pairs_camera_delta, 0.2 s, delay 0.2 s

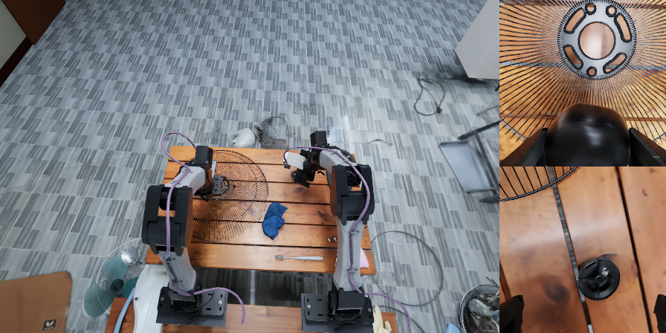R 196 21 1157, -31 24 92, 28 -90 33, 89. L -150 87 1060, 2 29 96, 100 1 -2, 50. Camera 1112, -1 -52 -85

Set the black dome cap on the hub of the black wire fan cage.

R: position x=+11 y=+16 z=+14 rotation rx=-9.7 ry=-0.3 rz=+5.4 grip=+1 | L: position x=+12 y=-9 z=+19 rotation rx=+0.4 ry=+1.2 rz=+3.2 grip=-41
